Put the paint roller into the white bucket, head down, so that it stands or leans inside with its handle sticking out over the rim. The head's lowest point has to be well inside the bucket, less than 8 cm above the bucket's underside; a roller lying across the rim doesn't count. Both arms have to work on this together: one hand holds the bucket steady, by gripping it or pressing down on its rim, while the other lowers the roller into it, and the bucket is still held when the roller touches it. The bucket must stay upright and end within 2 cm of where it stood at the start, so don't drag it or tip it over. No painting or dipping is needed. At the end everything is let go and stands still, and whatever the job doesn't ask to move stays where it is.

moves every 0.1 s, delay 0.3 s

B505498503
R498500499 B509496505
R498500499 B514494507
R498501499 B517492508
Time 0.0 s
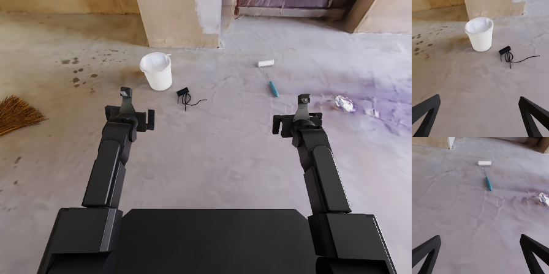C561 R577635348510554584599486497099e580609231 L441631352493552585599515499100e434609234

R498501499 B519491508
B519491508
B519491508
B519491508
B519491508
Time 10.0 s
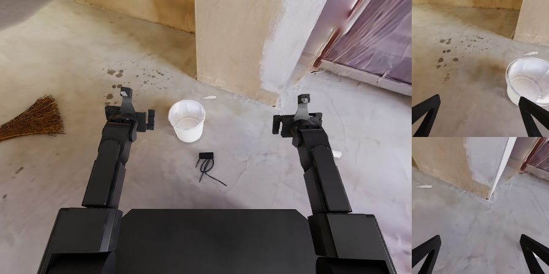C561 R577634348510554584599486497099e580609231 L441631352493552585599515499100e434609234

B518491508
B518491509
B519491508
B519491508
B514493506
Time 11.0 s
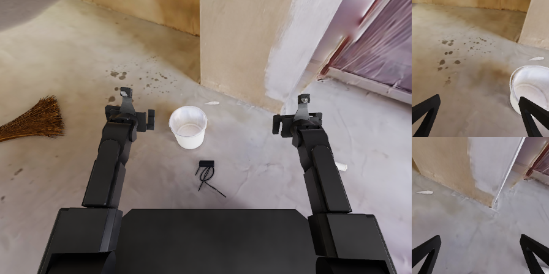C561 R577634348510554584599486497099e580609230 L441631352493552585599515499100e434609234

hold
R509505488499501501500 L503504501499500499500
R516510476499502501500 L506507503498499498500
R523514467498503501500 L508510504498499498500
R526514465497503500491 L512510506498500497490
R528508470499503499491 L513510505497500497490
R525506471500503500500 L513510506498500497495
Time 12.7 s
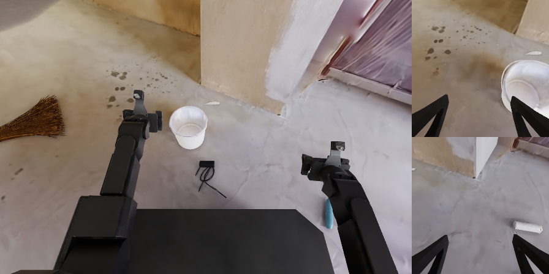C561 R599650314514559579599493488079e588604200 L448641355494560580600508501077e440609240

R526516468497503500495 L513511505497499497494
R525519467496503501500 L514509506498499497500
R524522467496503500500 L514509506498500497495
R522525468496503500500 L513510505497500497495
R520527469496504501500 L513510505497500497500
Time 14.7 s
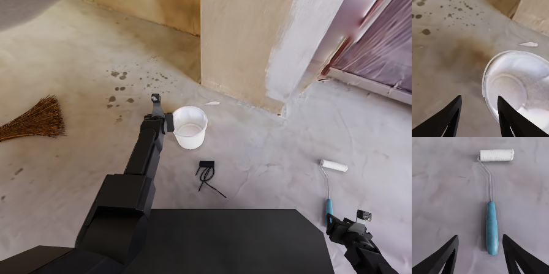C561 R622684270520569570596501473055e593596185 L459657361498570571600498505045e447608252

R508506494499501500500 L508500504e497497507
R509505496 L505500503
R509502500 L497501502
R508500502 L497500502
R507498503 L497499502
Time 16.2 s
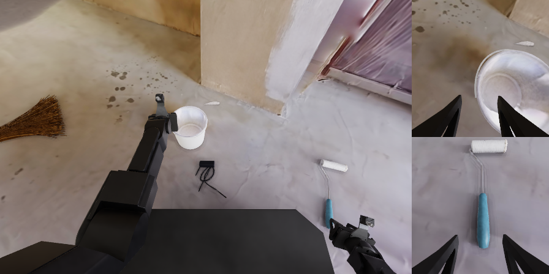C561 R625688267521570568596500471055e595596187 L463658361499571571600496505045e447606255

R507525507 L499521518
R508529509497501500500 L500526518497498499500
R502520505497499500500 L504521507496498499500
R498519499497499501495 L506521499496499499492
R498519499498499501495 L510519499498501499492
R498519502 L511518500
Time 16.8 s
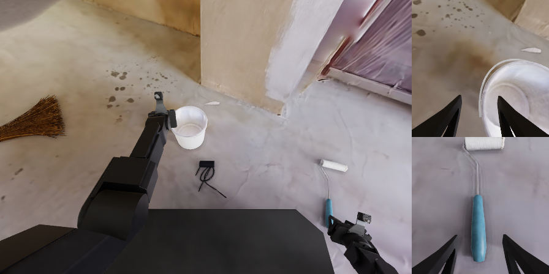C561 R629694270523569568595500468055e597599196 L460663369497569572600496508045e447603263

R498515505 L512512502
R498512503 L513510500
R498511499 L514510499
R498510500 L514510499
R498510502 L513509500
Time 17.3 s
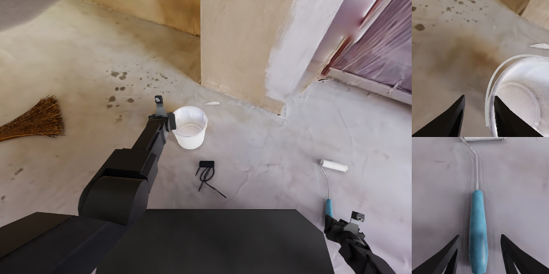C561 R629701271522570568595501468050e598601205 L458670370495571571600497509037e447600269

R498509503 L512509500
R497507502 L511508498
R497505499 L511506496
R497503499 L511504497
R497502500 L511503497
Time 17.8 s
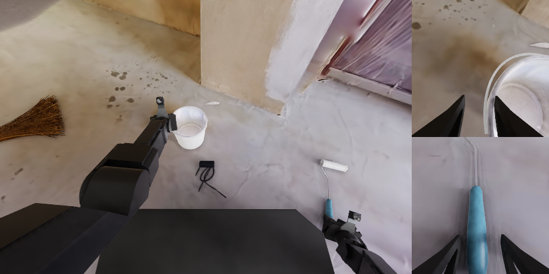C561 R630705272522570568595501468050e600601211 L459673371496571571600497509037e448597273

R498500503 L511503497
R498500503 L511502498
R498500503 L510502498
R499500502 L507502498
L503502498
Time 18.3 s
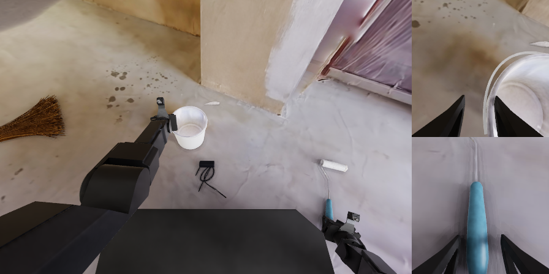C561 R629706271522571567595501468050e600601213 L459673371497571570600496509037e448597274

hold
hold
hold
R500500499500500500460 L500500500500500500464
R500500499500500500460 L500500500500500500464
R500500500500500500465 L500500500500500500479
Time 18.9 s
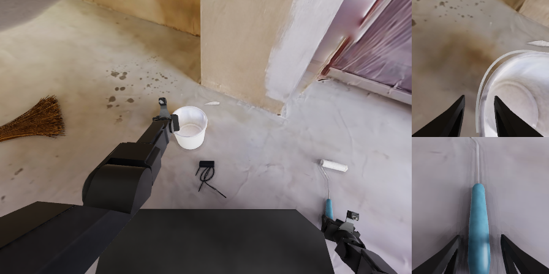C561 R629706272521571567595501469050e600601213 L461673371498571570600495508037e449597274

R500500500500500500477 L498500500500499500493
R500500499500500499477 L497500500500499500493
R500500500500500499477 L497500500500500500493
L497500500
L497500500
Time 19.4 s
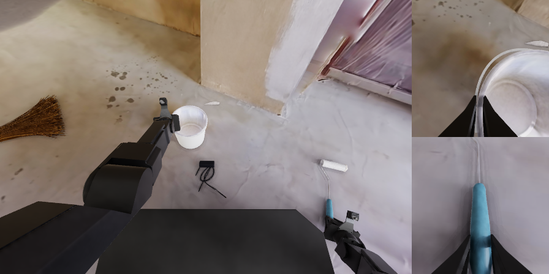C561 R629706272521571567595501469023e600601213 L462673371498571570600495508008e450597274

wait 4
R498501499
R498501499
hold
hold
hold
R500493500500499501490
R499485500
R497470504501495500490
R493461509502491500490
R486449522504488500490
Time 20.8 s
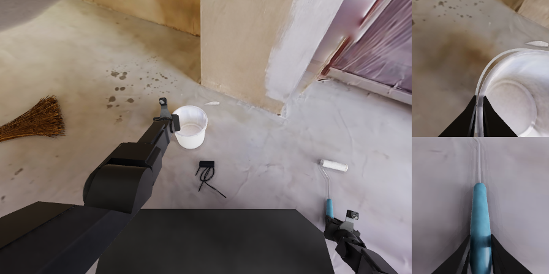C561 R629705272521572566595500470023e600601211 L462673371498571570600495508008e450597274

R484442531503486500490
R482437538504485500490
R483438538503484499490
R481443538502484498490
R476446538501484498490
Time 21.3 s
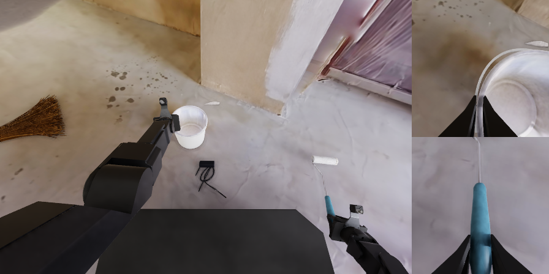C561 R621689274507577563599502487023e600596194 L462673371498571570600495508008e450597274

R471450538501483499490
R468452538501483499490
R468456538499483499490
R466454545501483499490
R466453549502483498490
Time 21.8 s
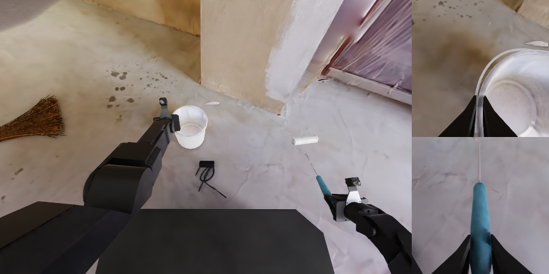C561 R609668287492581558599501513023e606592192 L462673371498571570600495508008e450597274

R466455545501483498490
R469463538501485498490
R474468534501487498490
R476473529500489499490
R477473530501489498490
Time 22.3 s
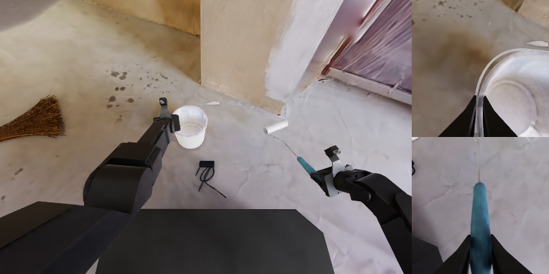C561 R593652302479586547592502539023e611593205 L462673371498571570600495508008e450597274

R476473530501488498490
R475473530501488498490
R477475530500488498490
R476478529499488498490
R477481529499488497490
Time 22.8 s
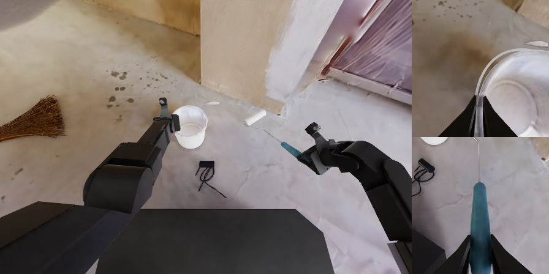C561 R580643314473589537583501556023e612594221 L462673371498571570600495508008e450597274

R476484528498489498490
R473486528498489498490
R471487528498489499490
R468487527498488499490e493488547
R470488528498487498490e494483549
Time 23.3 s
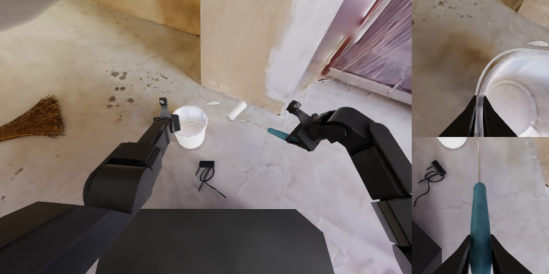C561 R570634326472592528569499572023e611593241 L462673371498571570600495508008e450597274

R476490524498488496490
R477492526498489496490
R470494525497487497490e485480547
R472494522498490498490e489478542
R479493523499489496490
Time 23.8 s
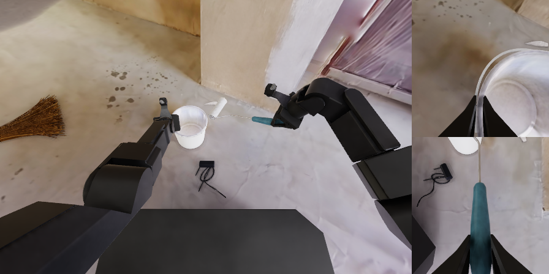C561 R558629338473595518552499585023e608587262 L462673371498571570600495508008e450597274

R480497519498489497490
R477497519498491498490
R482496514499494499490e489482525
R488497512499495498490e493480523
R493497510499494497490
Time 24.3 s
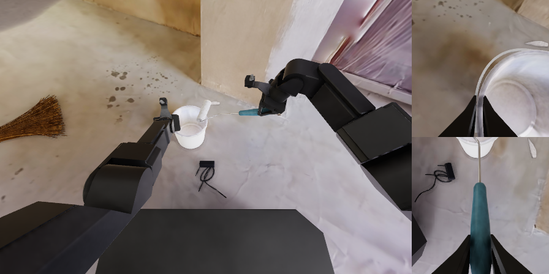C561 R547627347477597509533499594023e602578280 L462673371498571570600494508008e450597274

R494497511499496498490
R488496510500496499490
R486496509500496500490
R488496509500496500490e492485515
R491496509500496499490e493483515
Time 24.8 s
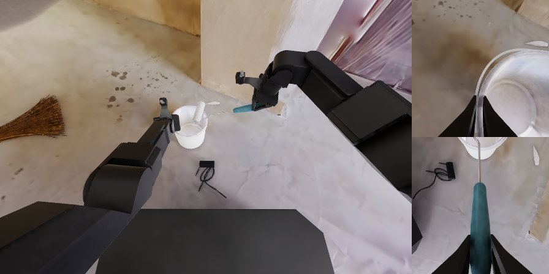C561 R543627352480598505525500597023e597571289 L462673371498571570600494508008e450597274

R494495509500496498490
R493496507
R492497504
R493496502
R495496502
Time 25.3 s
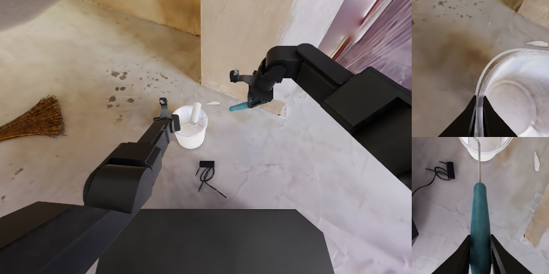C561 R540626355482598503519501598023e594567294 L462673371498571570600494508008e450597274

R495496503
R495496503
R496497502
hold
hold
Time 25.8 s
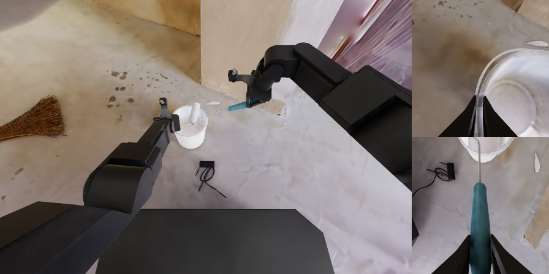C561 R539626355482598503518501598023e593567295 L462673371498571570600494508008e450597274

hold
R490510500501500494490
R479521500501500487490
R471522496499498488490
R469521496499498490490
R477522500500501488490
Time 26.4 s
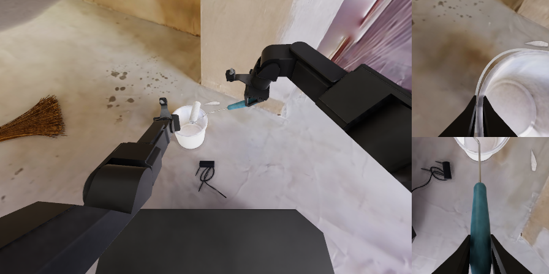C561 R537628356488599505520498598023e590567296 L462673371498571570600494508008e449597274

R480522500499501488490
R484516499499500492490
R488513500500501494490
R495512502500502493490
R494512499499501493490e477492507
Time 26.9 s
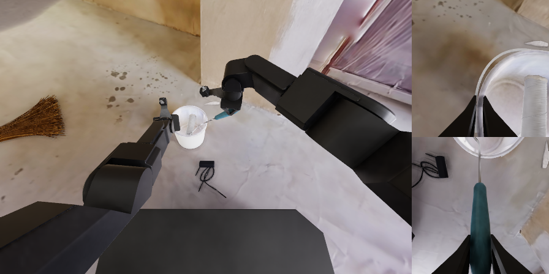C561 R523639355507600504517495598023e571568301 L462673371498571570600494508008e449597274

R491509499500500494490
R495506501500500495490
R497506501500501496490
R499506501500501496490
R498506500500500496490
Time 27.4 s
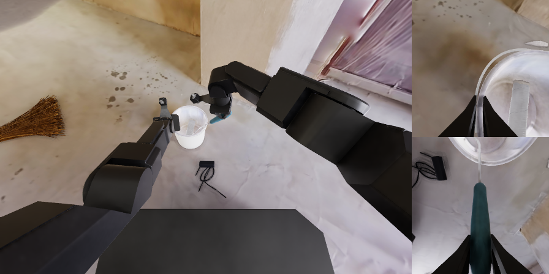C561 R518644355516599504517493598023e560566303 L462673371498571570600494508008e449597274

R497505500500500496490
R497504500500500497490
R500502501
R503501502
R504500502
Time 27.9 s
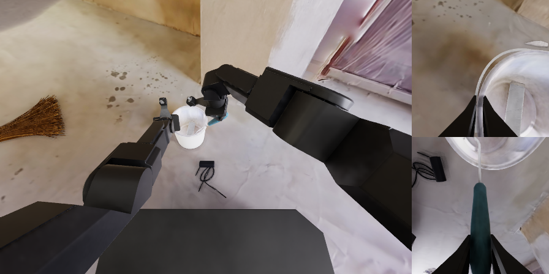C561 R515647355521598503517493598023e554565304 L462673371498571570600494508008e449597274

R502499501
hold
hold
R501500501501500499532
R501500501501500499532
R501500500500500500528
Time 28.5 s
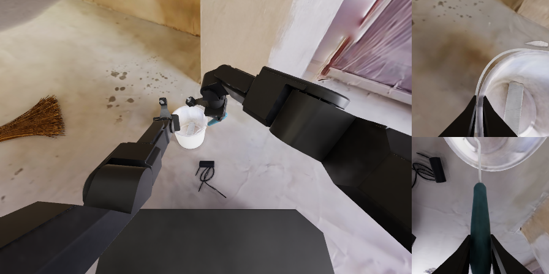C561 R515647355522598503518493598023e552564304 L462673371498571570600494508008e449597274

R501501499500500500508
hold
hold
hold
R498487499 L501500500500500500529
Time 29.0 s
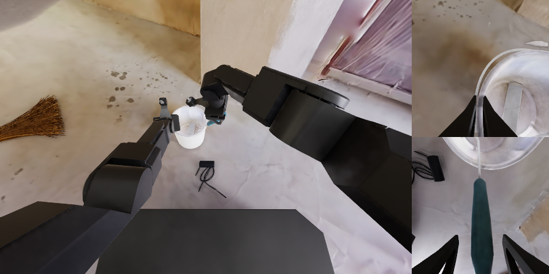C561 R516647355523597504518492598054e552564304 L462673371498571570600494508008e449597274

R495473498 L500500501500500500529
R495461500501500507500 L501482501500500500522
R499456501502500511500 L501465500
R503452503503499513500 L503443506506501500500
R502453501503499515500e542493499 L500433510506501500500
R500472500503499510500e527493500 L497450511507501501500
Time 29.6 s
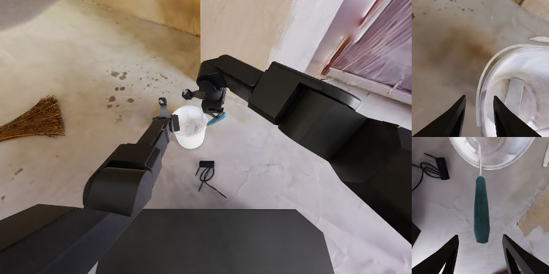C561 R513635355521598504518492598054e559564304 L462672369497575567599495510035e449598272

R508489503503498500500 L495474509506500502500
R503498501 L495498500
R503500500 L496503498
R503500501 L497502499
R502500501 L497502498
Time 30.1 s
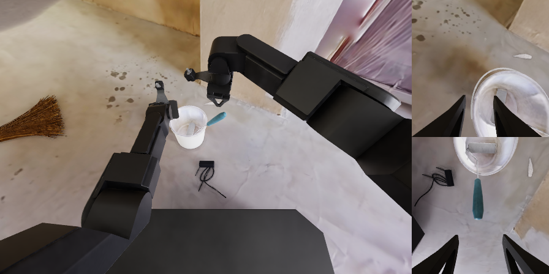C561 R513621355506600507518492598054e571563304 L463652372498570571599494509035e449603263

R503500501 L497502499
R503500501 L497502499
R503500501 L498502499
R502500501 L499502499
hold
hold
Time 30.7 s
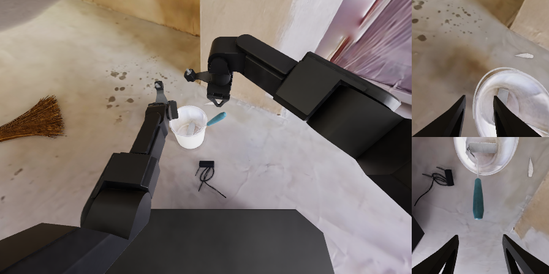C561 R514621355506600507518492598054e571563304 L462653371497571571599495509035e449603263

hold
hold
hold
hold
hold
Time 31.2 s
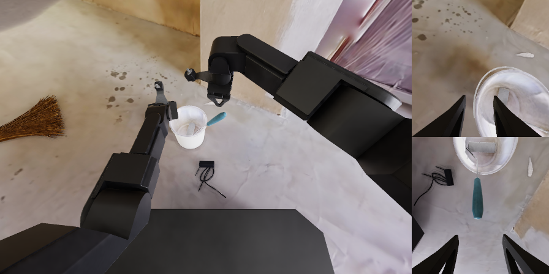C561 R514621355506600507518492598054e572563304 L462653371497571571599495509035e449603263

hold
hold
hold
hold
hold
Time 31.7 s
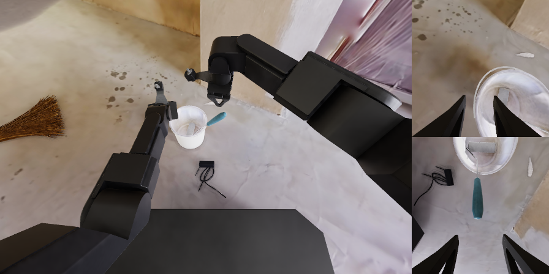C561 R514621355506600507518492598054e572563304 L462653371497571570599495509035e449603263

hold
hold
hold
hold
hold
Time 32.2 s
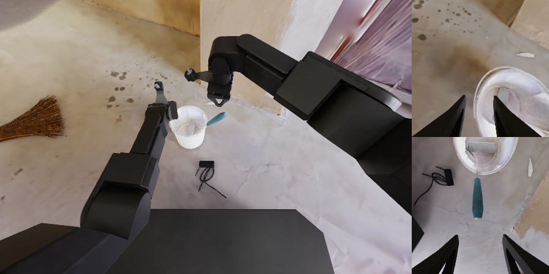C561 R514621355506600507518492598054e572563304 L462653371497571570599495509035e448603263

done
